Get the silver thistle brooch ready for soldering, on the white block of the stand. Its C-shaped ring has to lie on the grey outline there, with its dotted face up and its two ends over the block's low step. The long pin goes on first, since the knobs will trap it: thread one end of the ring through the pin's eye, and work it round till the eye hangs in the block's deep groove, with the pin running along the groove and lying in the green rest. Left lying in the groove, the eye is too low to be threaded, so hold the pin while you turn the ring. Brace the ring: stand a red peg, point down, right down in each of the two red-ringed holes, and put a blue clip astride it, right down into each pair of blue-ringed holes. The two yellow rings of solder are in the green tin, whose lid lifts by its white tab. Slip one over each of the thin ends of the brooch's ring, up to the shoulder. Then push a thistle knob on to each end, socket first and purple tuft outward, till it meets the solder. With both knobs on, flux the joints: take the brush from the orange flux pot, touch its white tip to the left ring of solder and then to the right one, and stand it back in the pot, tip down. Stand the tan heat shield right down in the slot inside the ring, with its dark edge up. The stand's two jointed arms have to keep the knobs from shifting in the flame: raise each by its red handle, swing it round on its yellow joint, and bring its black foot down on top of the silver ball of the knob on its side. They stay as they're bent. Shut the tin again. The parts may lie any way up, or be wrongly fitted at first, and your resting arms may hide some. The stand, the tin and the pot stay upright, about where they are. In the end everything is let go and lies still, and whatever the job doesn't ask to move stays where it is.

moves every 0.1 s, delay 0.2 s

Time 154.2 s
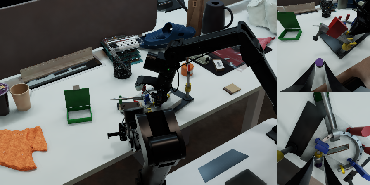C537 R518721519479598505517499598029 L494713487483555582599508515021

R500486501 L520459497482530536490
R501474500 L520464498482531537490
R523468502500502503500 L519472502483532537490
R545468503500504505500 L519476506485533537490
R560470508500506507500 L518484510486534537490
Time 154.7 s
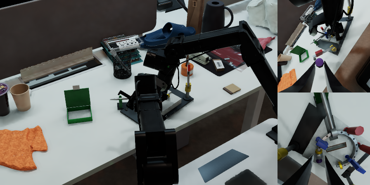C537 R520715518478597505518499598029 L503691488488564576576555466021

R563472512501507509500 L519488513487535536490
R565476518502508510500 L518495516487535535490
R564478522503507511500 L518499518488536534490
R557488536505508512500 L518506521489537534490
R550496546506509513500 L519511524489537534490
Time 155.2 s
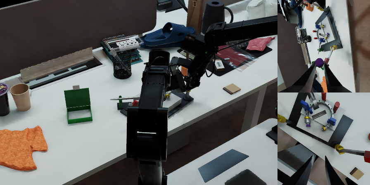C537 R552702525468594510531501595029 L511685495490573568510569428021

R531504544506507511500 L519518528489538533490
R514507538507504509500 L519523529490538532490
R501504521504500506500 L519530532491539531490
R498500509503499504500 L519533536492540531490
R496499501 L519539540492540530490
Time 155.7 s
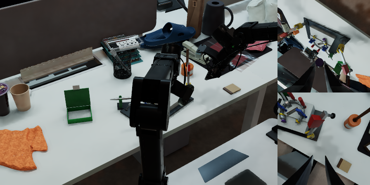C537 R567704543457588521543499590029 L519694509491579560438543434021

R497499500 L519544541492541530490
R498498500 L516541534493534524490
R498499500 L511536527495526519490
L506528517498515511490
L502525509500507505490
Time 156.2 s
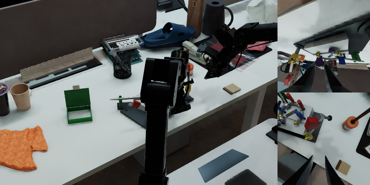C537 R567704543456587522542499591029 L527714526491583555403504476021

L500514505500503502490
L499507504
L498502503
L498501501
L499502500
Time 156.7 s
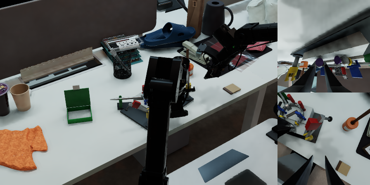C537 R566704543455587522542499591029 L528720529490583555401500483021

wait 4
L499501500
L498500501
hold
hold
hold
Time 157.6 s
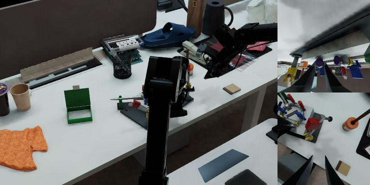C537 R566704543455587522541499591029 L527720530490583555401500483021

L500501501
L500500501
L500500502
hold
L499501501
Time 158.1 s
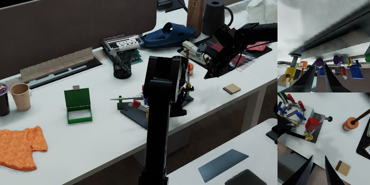C537 R566704543455587522541499591029 L527720530490583555401500483021

L499501502
L499501504
L499501505
L499500506
L499500503
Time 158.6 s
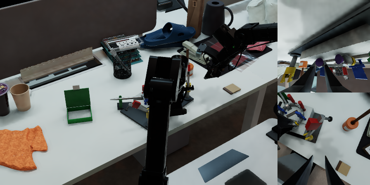C537 R566704543455587522541499591029 L527720532491583555401500483021

hold
hold
hold
hold
R497500514500502504500 L499501499499499500514
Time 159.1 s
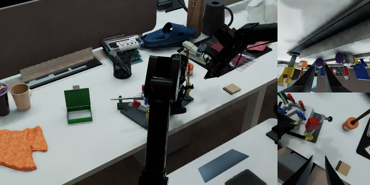C537 R566704543455587522541499591029 L527720533491583555401500483021

R494500528501505508500 L499501499500499500509
R489499547504507514500 L500500500500499500505
R486497559506508518500 L499500500
R483497564507507520500 L499494500
R483496565508507520500 L498487500
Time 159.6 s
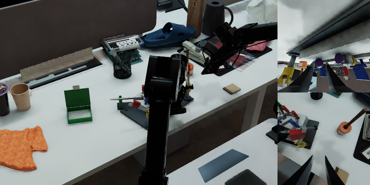C537 R563705557445579528548503587029 L527720533490583555401500483029

R482494564509507520500 L498482500500499499500
R483493563509506520500 L498480500
R487493549508505515500 L486476500501487491500
R490493537507503511500 L473472501502476484500
R493493520504501507500 L460472502503466478500
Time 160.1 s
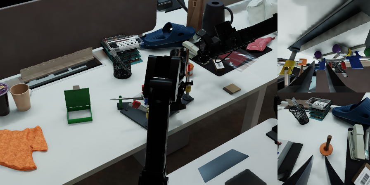C537 R557706585430558542556507582029 L525714533490584554402502479029

R498495509502501504500 L457477502504462475500
R499496503 L457483500503460473500
R500498502 L457484501504459472500
R500499502 L458485502505459472500
L458486502505459473500
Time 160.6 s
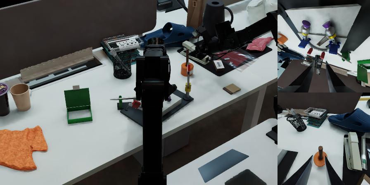C537 R555704590428552545557507582029 L504705534488585552438535430029

L458487502505460473500
L458490502505460472500
L458493502505459472500
L459493503505459472500
L459493503505460472500
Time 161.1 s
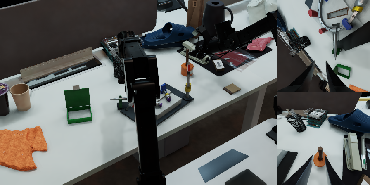C537 R555704590428552546557508582029 L482700534488585552510553416029

L459494503506460472500
L458496503506459472500
L459496503506459472500
L459497503507460472500
L459498503507460472500
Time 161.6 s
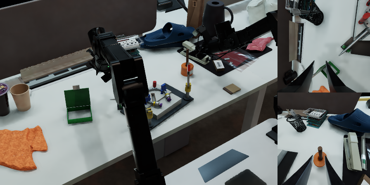C537 R555704590428552546557508582029 L461697536488585552576541450029

L459501503508461472500
L460503503508461473500
L469506503506469478500
L478509503505476482500
L492505503503488489500
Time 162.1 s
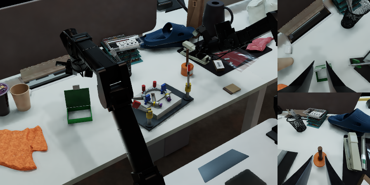C537 R555704590428552546557508582029 L440698538488584554599509509029

L500501503502495495500
L503497503
L503497503
L502496503
L502496503
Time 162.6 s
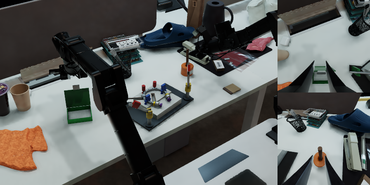C537 R555704590428552546557508582029 L438700538489584553598500520029

L502496503
L501497502
L500498501
hold
hold
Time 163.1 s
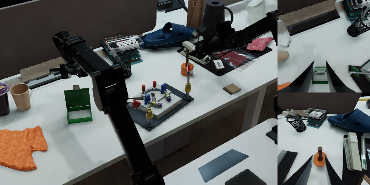C537 R555704590428552546557508582029 L438699539489583554598500520029

R500500501497500500500 L500507500501501500471
R500500503495500500500 L500515499501501500471
R497508502495500499500 L500518499500501500484
R494517501496500499500 L499515500
R492521501 L500505493
